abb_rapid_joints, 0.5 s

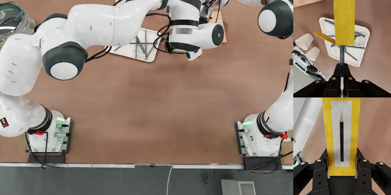R joints 19 44 4 -91 34 84 -97, 385 -187 112, -82 29 -49, 57 44 -70, 45. L joints -60 44 -17 -72 48 90 14, 377 -46 217, 48 45 -75, -88 26 -41, 6. Camera -222 21 1028, 35 2 -94, 2 -100 -1
T_ROB_R: MoveAbsJ [19.2,43.6,3.8,-91.1,34.2,83.8,-97.4], vmax, fine, tool0;
T_ROB_R: g_MoveTo 45.2;
T_ROB_L: MoveAbsJ [-60.4,43.5,-16.7,-71.7,47.5,89.9,14.1], vmax, fine, tool0;
T_ROB_L: g_MoveTo 6.5;

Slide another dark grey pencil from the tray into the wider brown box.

T_ROB_R: g_MoveTo 5.4;
T_ROB_L: MoveAbsJ [-62.8,49.1,-15.9,-64.3,48.4,87.2,13.7], vmax, fine, tool0;
T_ROB_L: g_MoveTo 22.3;
